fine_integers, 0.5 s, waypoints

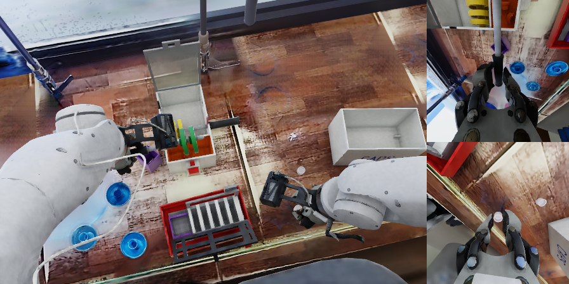R 327 -192 54, 15 21 -97, 82 -57 0, 19. L 508 154 138, 27 -12 -95, -96 -1 -27, 17. Camera 188 38 898, 37 -8 -92, -21 -98 0
32666,-19173,5401,-26631,-13881,-3534,1938,50754,15422,13839,-21186,21332,-4283,1702

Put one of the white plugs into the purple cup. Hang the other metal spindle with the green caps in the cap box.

32666,-19150,5398,-26637,-13884,-3551,0,64063,14362,12028,-19434,20201,-6185,0
